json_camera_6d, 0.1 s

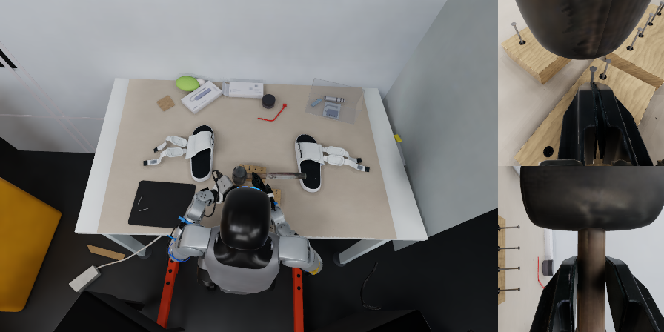R 17 37 1018, -44 -82 36, 5 -42 -91, 20. L -47 88 1082, 74 -21 64, 55 74 -40, 1. Camera 1037, 2 -48 -88
{"right": {"position": [0.017, 0.037, 1.018], "rotation": [-0.895, 0.384, -0.228, 0.050, -0.421, -0.906], "gripper": 0.020}, "left": {"position": [-0.047, 0.088, 1.082], "rotation": [0.391, -0.645, -0.657, 0.550, 0.736, -0.396], "gripper": 0.001}}

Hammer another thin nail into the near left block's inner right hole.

{"right": {"position": [0.018, 0.037, 1.018], "rotation": [-0.895, 0.384, -0.228, 0.049, -0.422, -0.905], "gripper": 0.000}, "left": {"position": [-0.052, 0.086, 1.080], "rotation": [0.396, -0.658, -0.641, 0.562, 0.726, -0.397], "gripper": 0.000}}
